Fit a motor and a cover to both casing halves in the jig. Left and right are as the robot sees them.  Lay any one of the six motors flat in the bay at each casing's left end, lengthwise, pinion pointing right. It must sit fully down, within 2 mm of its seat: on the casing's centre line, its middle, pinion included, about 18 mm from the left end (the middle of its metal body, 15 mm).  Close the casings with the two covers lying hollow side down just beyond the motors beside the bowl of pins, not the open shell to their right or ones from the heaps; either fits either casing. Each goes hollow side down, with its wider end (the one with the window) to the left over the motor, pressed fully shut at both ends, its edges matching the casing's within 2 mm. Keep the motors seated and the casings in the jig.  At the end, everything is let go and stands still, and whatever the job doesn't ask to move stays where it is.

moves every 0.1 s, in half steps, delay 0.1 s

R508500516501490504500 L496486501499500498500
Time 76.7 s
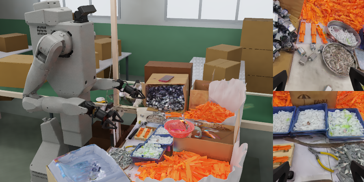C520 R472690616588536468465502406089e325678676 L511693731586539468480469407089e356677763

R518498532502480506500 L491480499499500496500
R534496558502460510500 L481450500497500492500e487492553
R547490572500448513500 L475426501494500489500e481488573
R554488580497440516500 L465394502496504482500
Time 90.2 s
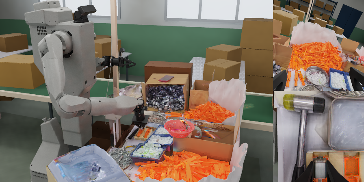C520 R506719661513591539595500470019e402653592 L491627735594500465467466412089e345668787

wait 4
R500500500
R500498500
R500498500500500500514
R499498498500500500512
R500498500500500500508
hold
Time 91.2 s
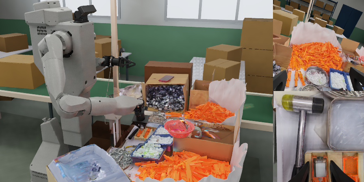C520 R506719661513591539595499469030e402653592 L491627735594500465467466412089e345668787

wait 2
R497478499
R497456499
R504448499
R510454492
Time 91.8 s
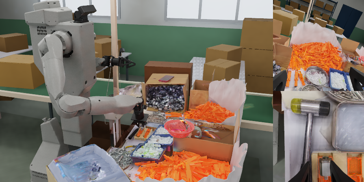C520 R504716662511591539595501470030e402653592 L491627735594500465467466412089e345668787

R512468491
R508484493
R505492496
R505494496
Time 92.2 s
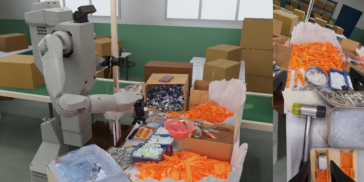C520 R505712662512591539595500470030e403651590 L491627735594500465467466412089e345668787

R504494494
R505492496
R503494497
R503494497
R503496497
hold
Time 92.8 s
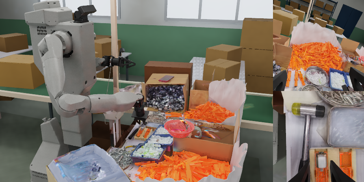C520 R505711661512591539595500470030e403651590 L491627735594500465467466412089e345668787

hold
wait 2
R504482511500494500500
R506466523498488501500
R525462563496468499500
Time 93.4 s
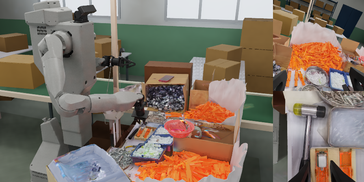C520 R505709661511591539596501471030e405650591 L491627735594500465467466412089e345668787

R540470600495448498500
R549478625497440497511
R539482586499462496511
R536488576497464497507
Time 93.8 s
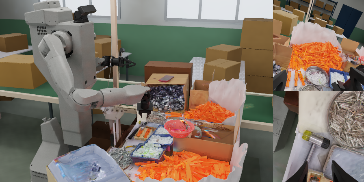C520 R510705679498592538600501503037e421646598 L491627735594500465467466412089e345668787

R521502548496472499500
R528504566495466498500
R520494567499468496500
R534490588496458495500
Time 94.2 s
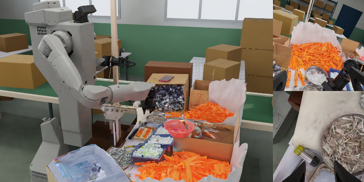C520 R515705689490593535597501525041e433644607 L491627735594500465467466412089e345668787

R537492610494444496500
R549496629492434495500e599474641
R550488652494426494500e602466665
R553488664494418494500e599456687
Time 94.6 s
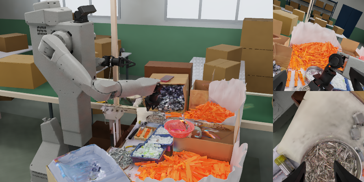C520 R520704704482594529586501551041e445640622 L491627735594500465467466412089e345668787

R548510646494424494500e583460685
R544532633494430494500e566466684
R532546601494448496500e546478651
R520556574495464498500e526492620
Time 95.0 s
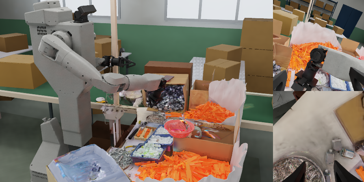C520 R526706720477595521567500575041e455637641 L491627735594500465467466412089e345668787

R511550547497480497500e512500581
R502534525497492499500
R499518503
R501512496
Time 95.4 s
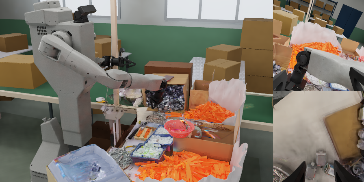C520 R528713729476596517557500582041e458636655 L491627735594500465467466412089e345668787

R497508499
R496506501
R496506501
R496506501
R496506499
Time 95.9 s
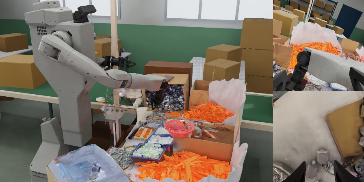C520 R529713728476596516557500582041e458636655 L491627735594500465467466412089e345668787

R497504499
hold
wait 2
R498512507
R494522513
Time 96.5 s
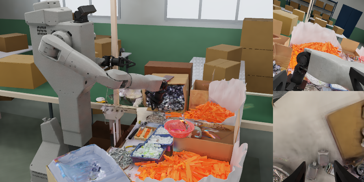C520 R528714728476596516557501582041e457637656 L491627735594500465467466412089e345668787

R491528516
R491526516
R497514510
R499502504
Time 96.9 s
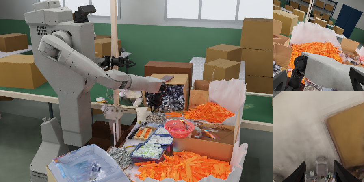C520 R527719730475596516557501582041e457638658 L491627735594500465467466412089e345668787

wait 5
R504504499
R504510499
R502512499
R501512502
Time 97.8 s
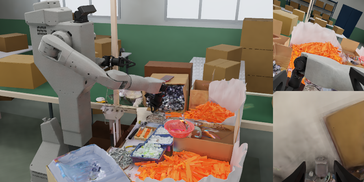C520 R528720729476596516557501582041e457638659 L491627735594500465467466412089e345668787

R497514503
R495514504
R495510504500498500495
R497506503500498500495
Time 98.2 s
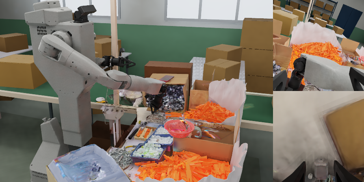C520 R528722729476596516557501582040e456638661 L491627735594500465467466412089e345668787

R499502503500498500490
R499502503500498500490
R499500503500500500490
R499502503500500500490
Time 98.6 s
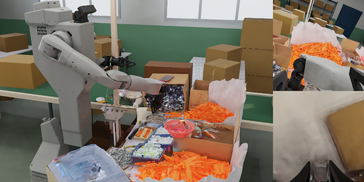C520 R528722730476596516556501583026e456639661 L491627735594500465467466412089e345668787

R498500501500500500490
R498500501500500500490
R498502501500500500491e495508504
R500502500500500500495
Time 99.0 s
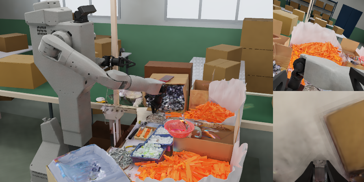C520 R528722730476596515556501583019e456639661 L491627735594500465467466412089e345668787

R496504499501500502495
R496500501501500502495
R498500501501500502505
hold
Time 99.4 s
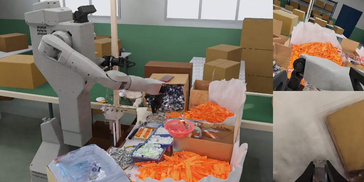C520 R528722730476596516556501583019e456639661 L491627735594500465467466412089e345668787

hold
hold
hold
R500478500
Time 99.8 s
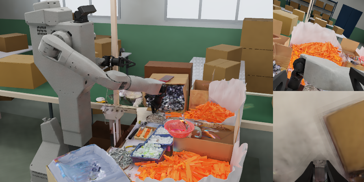C520 R528722730475596516556501583019e456639661 L491627735594500465467466412089e345668787

R500458500
R503426490501504497500
R508404476499510496500
R510418428497530492500
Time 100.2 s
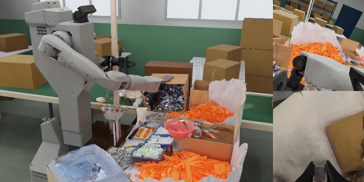C520 R525714731474595516556501583019e456639656 L491627735594500465467466412089e345668787

R506444392495548491500
R491476357493562492500e458502341
R483492336491570493500e440506334
R480492326489576493500e428508337
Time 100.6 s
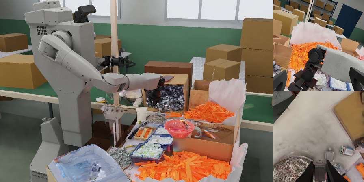C520 R525705717483597518575501566019e453637637 L491627735594500465467466412089e345668787

R477490319489582493500e417510341
R477488311487586494500e409508348
R474490303487590494500e401508355
R472492298486590497500e396508365
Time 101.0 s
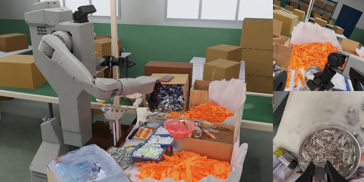C520 R523704695492598519594501534019e443639617 L491627735594500465467466412089e345668787

R472492298484590497500e397506378
R473496314485582499500e405506400
R475500337487570500500e416506420
R482520392492544501500e441512455
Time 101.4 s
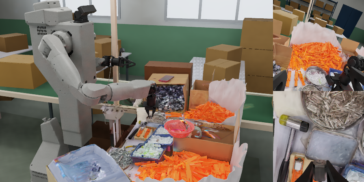C520 R519703667500599513599502486019e430640601 L491627735594500465467466412089e345668787

R489538446496518499500
R496532495
R496520508
R504512505
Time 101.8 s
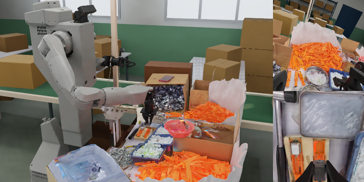C520 R516709656502599510596501472019e422643596 L491627735594500465467466412089e345668787

R506510500
R506508500
R504510501e494516513
R504512501e494518513
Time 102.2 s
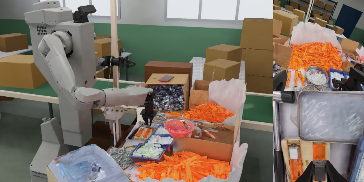C520 R517712656502599510596501472019e422645597 L491627735594500465467466412089e345668787

R501514504
R501508502
R504498501
R506494500
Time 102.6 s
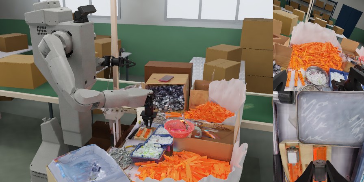C520 R516714656502599510596501472019e421647599 L491627735594500465467466412089e345668787

R506494500
R504496501
R504498499
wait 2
R503506501500504500500
R504512501500506500500
R499520504
R496522506501506502500
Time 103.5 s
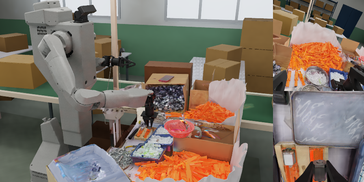C520 R518715656503599510596500471019e421648600 L491627735594500465467466412089e345668787

R491522505
R489520504
R493514509e488522515
R498512511e492522518
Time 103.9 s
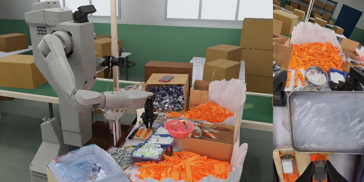C520 R517718657503599510595500469019e421649601 L491627735594500465467466412089e345668787

R496516512
R495518510
R496512501
R496510499
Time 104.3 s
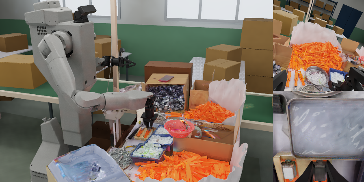C520 R518719659503599511595501468019e421652604 L491627735594500465467466412089e345668787

R496506499
R496506499
R496504499
R496504499
R496504499
R496504499
R496504501
R496502501
R496502501
R498502501
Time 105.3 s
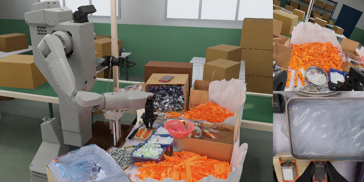C520 R518720659503599510595500468019e420652604 L491627735594500465467466412089e345668787

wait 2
R497504499
R496506499
R494508500
R494508500
R494508500
R494508500e491510505
R494508500e491510505
R494508502
R494508502
R494508500
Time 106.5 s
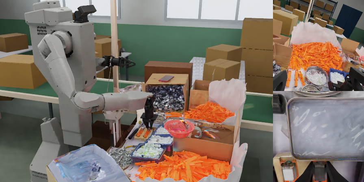C520 R517719659504599511595500468019e419653604 L491627735594500465467466412089e345668787

R495508498
R496508499
R494508500
R496508499
R495508498
R496508499
R496508499
R493504498
R492498501
R490498502
R487496505
R488500502
R494504500e488516509
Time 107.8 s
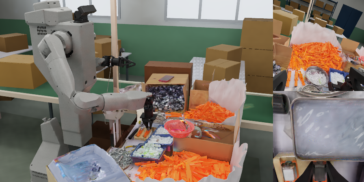C520 R516719659504599510595499468019e419653604 L491627735594500465467466412089e345668787

R496504499e491514510
R496506501
R499504503
R499504503
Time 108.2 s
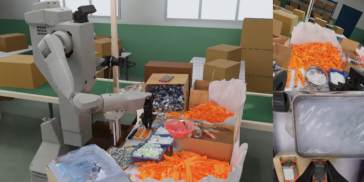C520 R516719659503599510595500467019e418655605 L491627735594500465467466412089e345668787

R498504501
R497504503
R498504501
R499504503
R499504503
R497504503
R497504503
R498504501
R499504503
R498500501
R500496500
R500498500500500500514
R501498502500500500512
R499498503500498500508
R497498503
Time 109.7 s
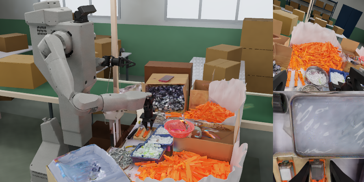C520 R516719658504599510595499467029e418655605 L491627735594500465467466412089e345668787

R496498501
R497498503
R498478505
R499456503
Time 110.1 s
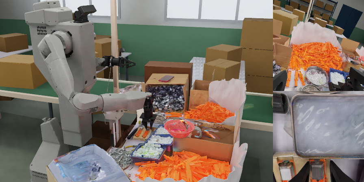C520 R516719659503599510595500468029e418655605 L491627735594500465467466412089e345668787

R506448498
R517442489e504492494
R521458488498504494500e504498501
R520476491500504494500
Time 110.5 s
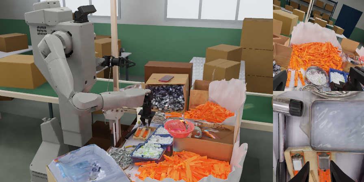C520 R514712659502599510595502468030e418654603 L491627735594500465467466412089e345668787

R510492498
R512492498
R515486495
R516486496
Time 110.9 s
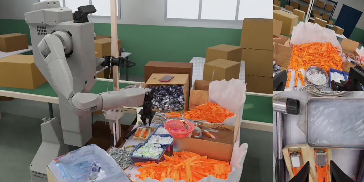C520 R514713659501599510595502468030e417654603 L491627735594500465467466412089e345668787

R512488498
R508490497
R508492497
R506496498
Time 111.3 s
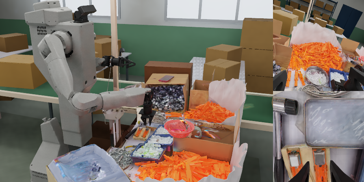C520 R515712659502599510595501468030e417654603 L491627735594500465467466412089e345668787

hold
hold
hold
Re511476483
Re522454467
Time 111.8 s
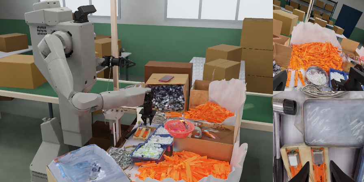C520 R515712660503599511595501468030e418653603 L491627735594500465467466412089e345668787

R503494490e529438458
R510490481e529434458
R505494485e533426461
R495504493e536424464
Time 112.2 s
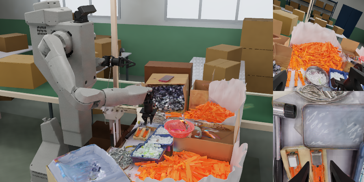C520 R516710660504599512595500468030e423644597 L491627735594500465467466412089e345668787

R493506492e537418466
R498504488e540414469
R504496488e543408472
R504494488e531430480
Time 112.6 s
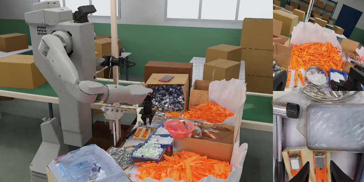C520 R515712660502599511595501469030e428633593 L491627735594500465467466412089e345668787

R500498489
R489512493
R480522497
R489512500
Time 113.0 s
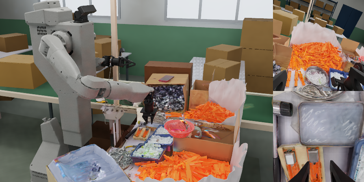C520 R516711659504599510595500468030e431627591 L491627735594500465467466412089e345668787

hold
R509490501
hold
R496504501
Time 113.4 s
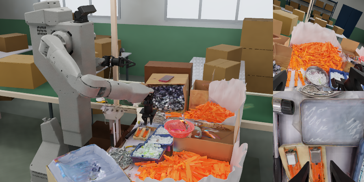C520 R516711658504599510595500467030e431625590 L491627735594500465467466412089e345668787

R494508502
R494506502
hold
hold
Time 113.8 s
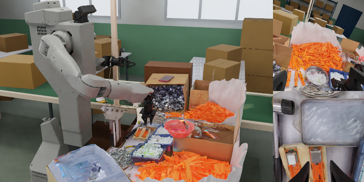C520 R516711658503599510595500467030e431625590 L491627735594500465467466412089e345668787

R505482507502504499500
R511462513506508498500
R536460540518528491500
R559470557527544486500
R559500575531554485514
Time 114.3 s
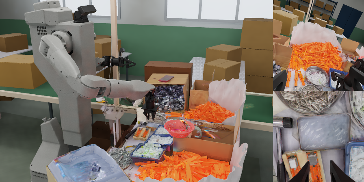C520 R522703663511598518590498456030e431627591 L491627735594500465467466412089e345668787

R554516585531556487514
R574504593529562479508e505570560
R583498602528568477500e501600585
R584504610522574479500e502618618
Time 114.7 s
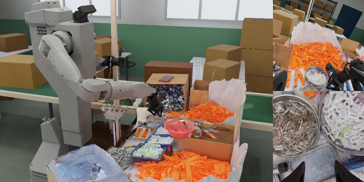C520 R534702675530592527571498429043e432634598 L491627735594500465467466412089e345668787

R586510622520580480500e507626650
R589514634517584483500e519618682
R595512640514590486500e533600711
R601506644512594487500e546576734
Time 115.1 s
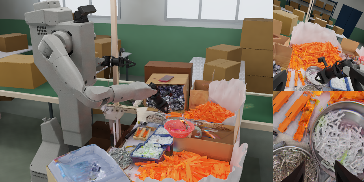C520 R548702688550585520541497409043e434648614 L491627735594500465467466412089e345668787

R606504647510600486500e557550758
R596520636507594489500e556530756
R587540628505590492500e553512755
R560560608505574496500e540506717
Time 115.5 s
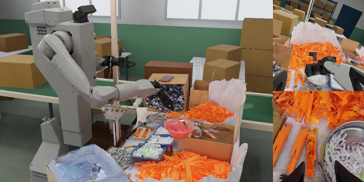C520 R561702700561579505512498401043e439654636 L491627735594500465467466412089e345668787

R536576589504558501500e528502677
R519572570503542501500e517500636
R506560551503526501500e508500593
R497536533503510503500e502500548
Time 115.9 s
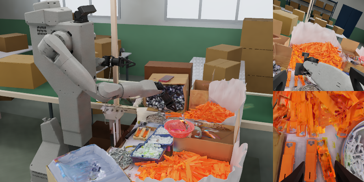C520 R568710710562578491486499401043e443655656 L491627735594500465467466412089e345668787

R497512510
R500504494
R503500490
R502500493
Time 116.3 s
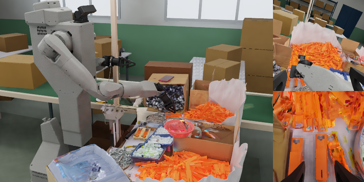C520 R567713714561579490484500401043e443655662 L491627735594500465467466412089e345668787

R502498495
hold
hold
hold
